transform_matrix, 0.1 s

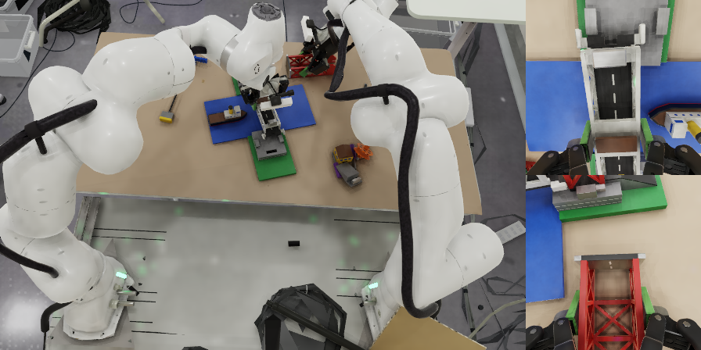R 685 -139 23, -11 64 -76, 98 18 0, 57. L 502 -24 61, 0 0 -100, -34 94 0, 49. Camera -224 -27 1051, 44 0 -90, 4 -100 2
right matrix: -0.137 0.984 -0.114 0.685 0.751 0.178 0.636 -0.139 0.646 0.001 -0.763 0.023; gripper: 0.057
left matrix: -0.941 -0.338 -0.002 0.502 -0.338 0.941 -0.001 -0.024 0.002 0.000 -1.000 0.061; gripper: 0.049

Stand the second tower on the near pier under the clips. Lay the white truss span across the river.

right gripper: 0.017
left matrix: -0.946 -0.325 -0.005 0.506 -0.325 0.946 0.004 -0.019 0.003 0.005 -1.000 0.061; gripper: 0.009
